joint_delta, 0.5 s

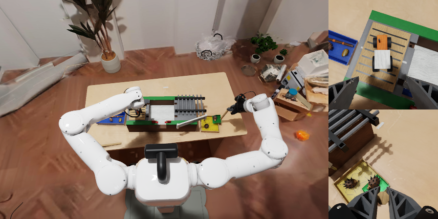R joints 6 -12 -21 -68 58 23 58, 467 -444 174, 40 45 -80, 63 -77 -11, 12. L joints -21 -47 22 -105 -169 10 73, 472 153 238, 35 11 -93, 28 -96 0, 62. Camera -173 -20 1273, 52 0 -86, -4 -100 -2

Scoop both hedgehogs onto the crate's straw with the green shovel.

R532506503356443620386488
